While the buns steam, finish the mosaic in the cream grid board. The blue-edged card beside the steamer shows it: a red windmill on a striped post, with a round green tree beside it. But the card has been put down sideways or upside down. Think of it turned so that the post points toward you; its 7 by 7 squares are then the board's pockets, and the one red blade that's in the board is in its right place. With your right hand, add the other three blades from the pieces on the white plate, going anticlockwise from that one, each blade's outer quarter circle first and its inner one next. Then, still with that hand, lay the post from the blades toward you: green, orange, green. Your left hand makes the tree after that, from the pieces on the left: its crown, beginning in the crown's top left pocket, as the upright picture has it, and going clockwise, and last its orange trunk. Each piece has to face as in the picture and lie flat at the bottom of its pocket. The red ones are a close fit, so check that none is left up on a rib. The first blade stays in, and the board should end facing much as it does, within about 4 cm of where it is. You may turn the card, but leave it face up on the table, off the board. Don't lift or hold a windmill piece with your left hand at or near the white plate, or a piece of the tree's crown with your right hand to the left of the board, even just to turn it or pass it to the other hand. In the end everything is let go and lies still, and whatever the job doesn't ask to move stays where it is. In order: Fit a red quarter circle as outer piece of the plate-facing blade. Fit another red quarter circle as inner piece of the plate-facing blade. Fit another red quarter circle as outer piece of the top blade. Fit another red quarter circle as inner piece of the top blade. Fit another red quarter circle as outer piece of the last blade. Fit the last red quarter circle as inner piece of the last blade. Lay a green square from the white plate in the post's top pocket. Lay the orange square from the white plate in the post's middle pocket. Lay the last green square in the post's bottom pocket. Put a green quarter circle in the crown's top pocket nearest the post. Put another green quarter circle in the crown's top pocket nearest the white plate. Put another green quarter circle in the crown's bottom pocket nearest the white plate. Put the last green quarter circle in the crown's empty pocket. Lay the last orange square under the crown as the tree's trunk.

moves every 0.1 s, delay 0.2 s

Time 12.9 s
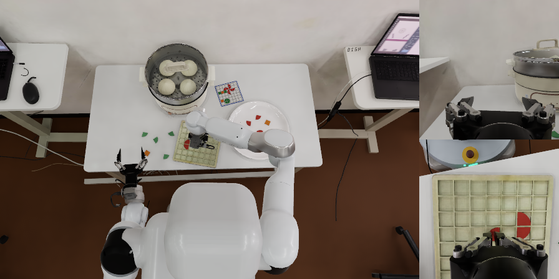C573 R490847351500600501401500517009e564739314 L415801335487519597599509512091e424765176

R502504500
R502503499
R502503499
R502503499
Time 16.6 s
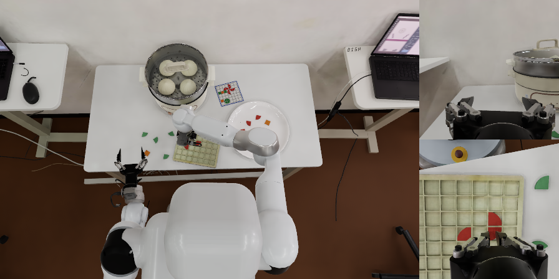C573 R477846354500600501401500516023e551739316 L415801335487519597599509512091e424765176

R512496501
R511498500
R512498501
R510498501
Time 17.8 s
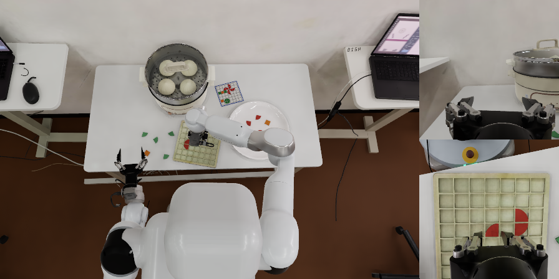C573 R490845353500600501402500517037e563737315 L415801335487519597599509512091e424765176

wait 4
R504501494
R507502490
R509503488
R508504489
R506503491
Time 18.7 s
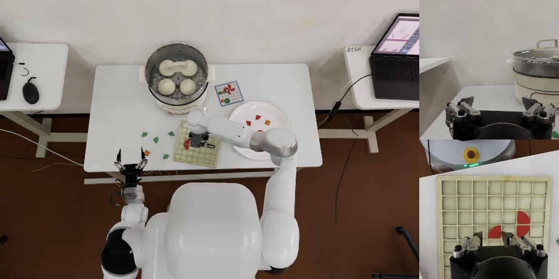C573 R491844351500600502401500517037e566737314 L415801335487519597599509512091e424765176

R505503492
R503502494
R502504496
R501506498
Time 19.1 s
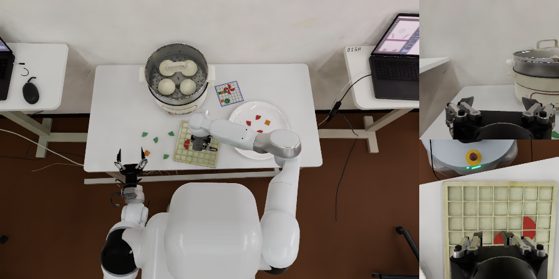C573 R493845348500600501401500517037e568737313 L415801335487519597599509512091e424765176

R501507499
R501507499
R500505499
R499503498
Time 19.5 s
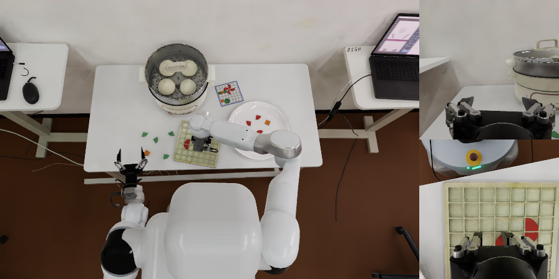C573 R493846348500600502401500517037e569738313 L415801335487519597599509512091e424765176

R499502499
R499501499
R499501499
hold
R500501501
R501501503
R501500505
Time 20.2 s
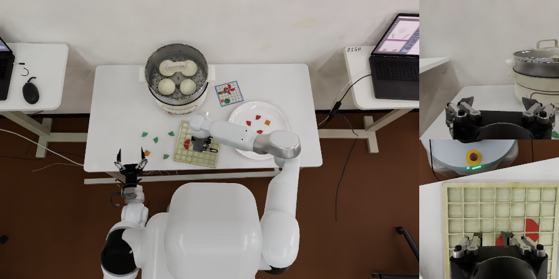C573 R493847348500600501401500517037e568738313 L415801335487519597599509512091e424765176

R501500505
R500497504
R500495504
R496496506501500500479
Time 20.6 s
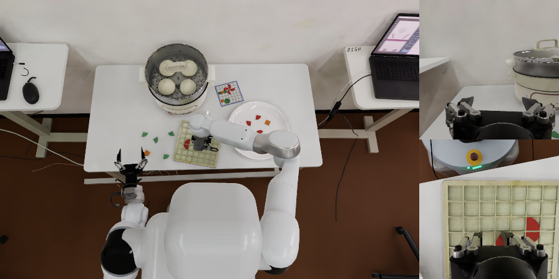C573 R494847348500600501401500517037e568738313 L415801335487519597599509512091e424765176

R492497508501500500479
R490498508501500500485
R493498506
R494499505500500500492
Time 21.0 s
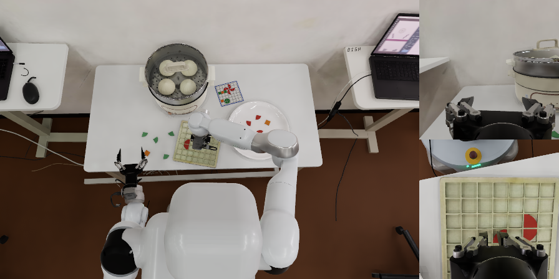C573 R492847350500600501401500517018e566738314 L415801335487519597599509512091e424765176

R494500505500500500492
R494500504500500500495
R496502502
R498505501
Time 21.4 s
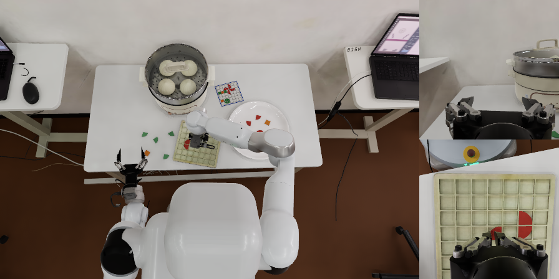C573 R490847352501600502401500517009e564738314 L415801335487519597599509512091e424765176

R499504500
R500502500
R500502500
R500502500
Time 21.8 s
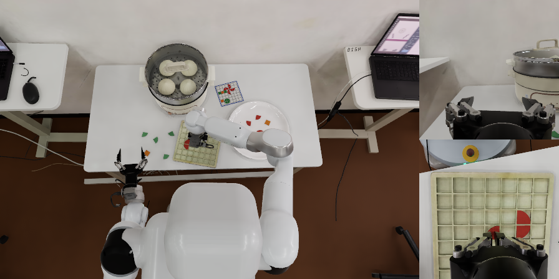C573 R489848352501600502401500516009e563738314 L415801335487519597599509512091e424765176

R500502500
R500502500
R500502500
R500502500
R503491501
R506481502
R524473512501501500529
R540470523502501500529
R556479529502502500521
R560487531502503500505
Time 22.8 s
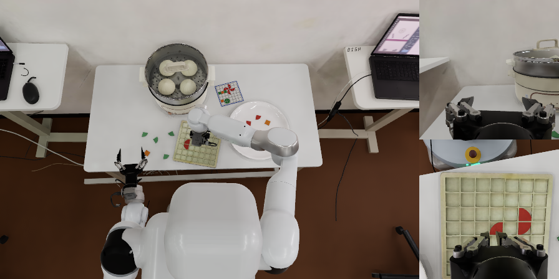C573 R494841354500600501401500516024e568735314 L415801335487519597599509512091e424765176

R563494531502503499500
R563496531502502499500
R563498531502502499500
R564499531502503499500
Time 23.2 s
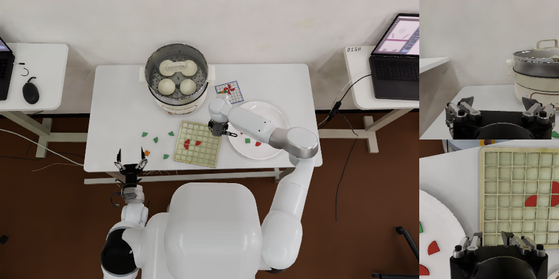C573 R516837364500600503401500517037e581730312 L415801335487519597599509512091e424765176

R563500530502503499500
R562502529502503499500
R552507524
R544510520
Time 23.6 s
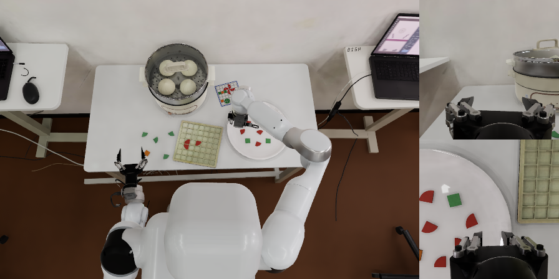C573 R539838375501600505402500518037e589727308 L415801335487519597599509512091e424765176

R527514512
R517516506
R505510501
R501504500e499497502
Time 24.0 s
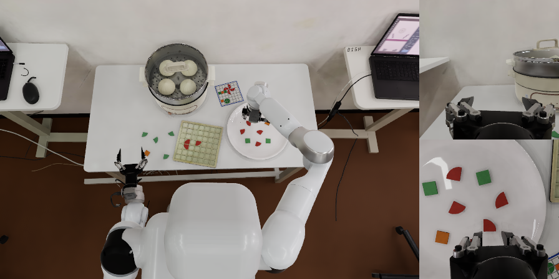C573 R554842382502600507402500520037e590728307 L415801335487519597599509512091e424765176

Re500495502
R500498502
R499497503
R499498502
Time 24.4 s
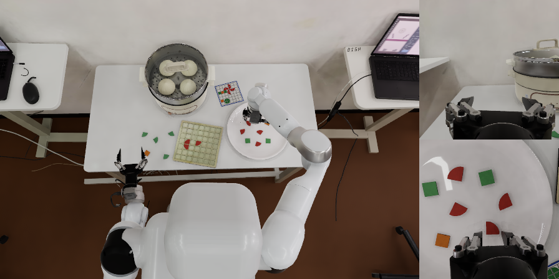C573 R554844381502600506402501519037e589728308 L415801335487519597599509512091e424765176

R500499502
R500499501
hold
hold
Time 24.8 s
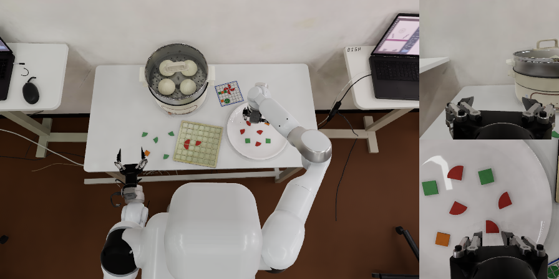C573 R554844382502600506402500520037e589728308 L415801335487519597599509512091e424765176

R499504500
R499509499
R499511498
R501510497
R501507498500500500494e497495503
R501505499500500500494e498492504
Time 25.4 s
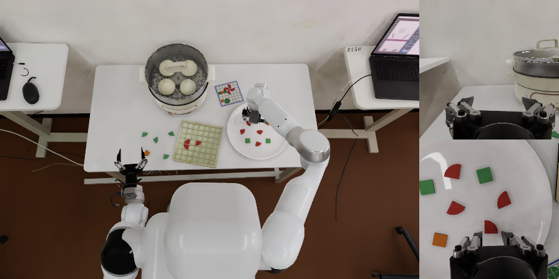C573 R554846382501600507402500520037e588728308 L415801335487519597599509512091e424765176

R502501500500499499484
R501501500500499500487
R500501499500500500491
hold
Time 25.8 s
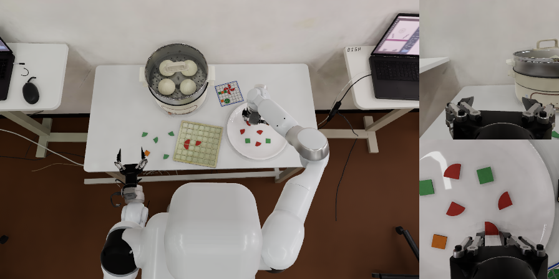C573 R554847382501600507402500519027e587727309 L415801335487519597599509512091e424765176

R501501499
hold
R501501499500500500506
hold
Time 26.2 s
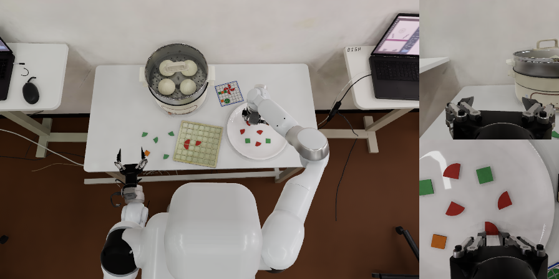C573 R554847382501600507402500520025e588727309 L415801335487519597599509512091e424765176

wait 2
R496490497
R491478496
R470472492
R453473487
R437482480
R433489478
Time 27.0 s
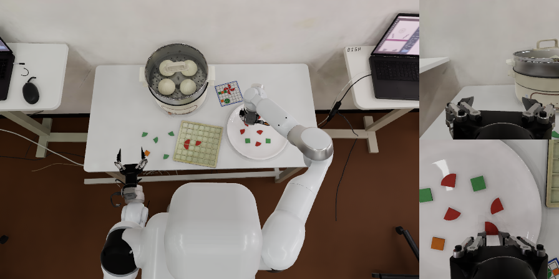C573 R548841378502600506402501521025e589724309 L415801335487519597599509512091e424765176

R430494477
R430496476
R430499475
R430500474
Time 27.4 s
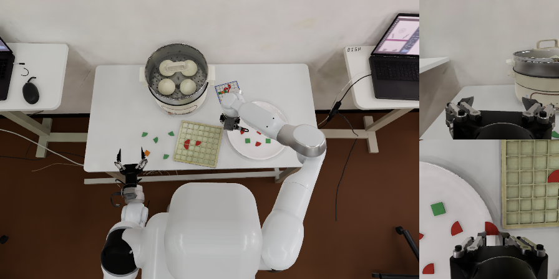C573 R524837370502600507402501521025e582724313 L415801335487519597599509512091e424765176

R430502474
R431504474e458520506
R441511478e461522502
R450517481
